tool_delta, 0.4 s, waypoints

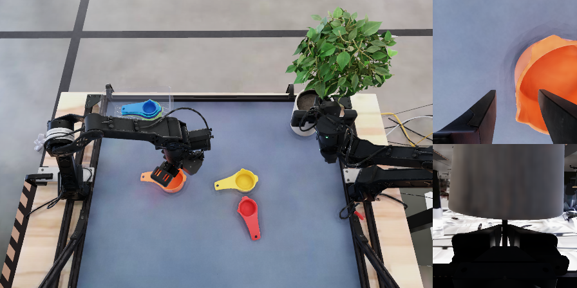R 327 841 539, 0 15 99, -100 2 0, 9. L -119 965 363, -2 100 0, -53 -1 -85, 33. Camera 1027, 1 91 42, 100 -1 0

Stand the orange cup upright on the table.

R518499503500500499491 L500500520500500500495
